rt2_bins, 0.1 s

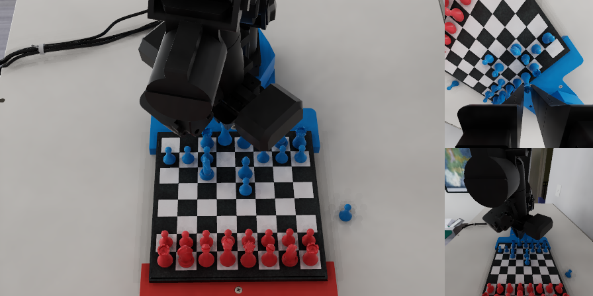R 115 -14 69, -7 10 -99, -73 -68 -2, 9. Camera 582 -33 659, -58 2 -81, 3 100 0

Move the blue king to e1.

0 128 128 127 128 128 128 236
